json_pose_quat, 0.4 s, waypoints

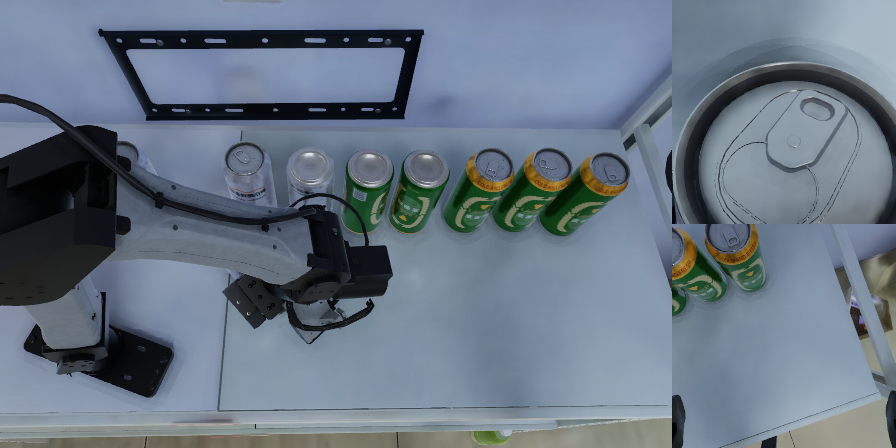R 278 -349 309, 46 2 -89, 4 -100 -1, 98. L 178 127 38, 21 40 -89, -90 44 -2, 93. Camera -22 -20 713, 42 11 -90, 33 -94 4
{"right": {"position": [0.278, -0.349, 0.309], "rotation": [0.008, -0.971, -0.018, -0.240], "gripper": 0.098}, "left": {"position": [0.178, 0.127, 0.038], "rotation": [0.203, -0.517, 0.824, 0.117], "gripper": 0.093}}

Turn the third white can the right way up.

{"left": {"position": [0.175, 0.130, 0.023], "rotation": [0.205, -0.505, 0.828, 0.129], "gripper": 0.094}}
